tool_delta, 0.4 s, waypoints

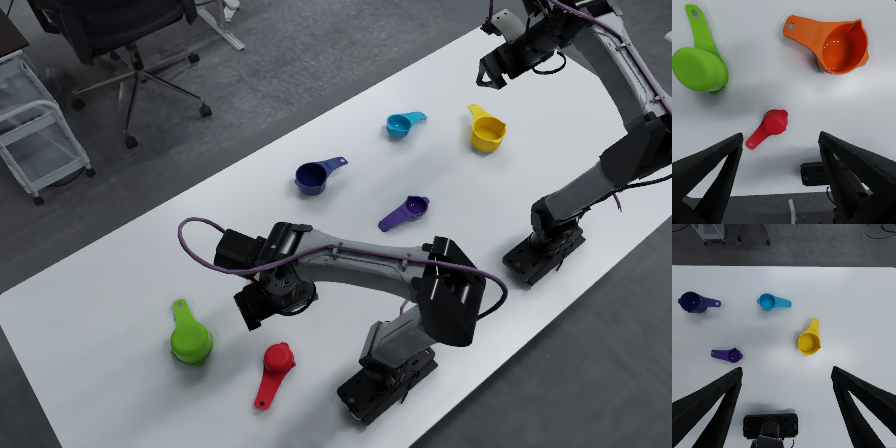R 335 753 862, -28 87 40, 79 -3 62, 90. L -102 919 413, -13 99 9, 87 7 49, 79. Camera 1059, 1 84 55, 100 -1 0

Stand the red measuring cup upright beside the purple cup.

L456483559492487513499
